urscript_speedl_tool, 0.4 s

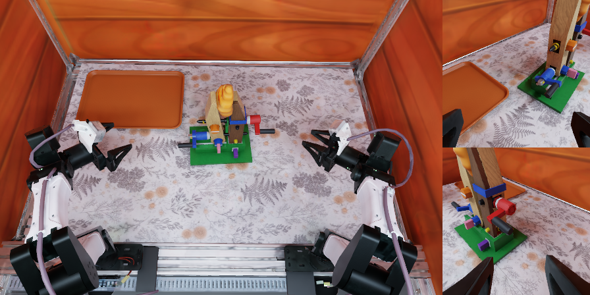R 272 749 437, -73 23 64, 66 0 75, 45. L -261 745 433, 72 25 64, 66 0 -75, 86. Camera 957, 2 88 48, 100 -3 0

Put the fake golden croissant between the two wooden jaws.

speedl(in_tool([0.000, -0.001, 0.001, 0.00, 0.01, -0.01]), a=5) # right
rq_move(127) # right
speedl(in_tool([0.000, 0.000, 0.000, 0.00, 0.00, 0.00]), a=5) # left
rq_move(13) # left
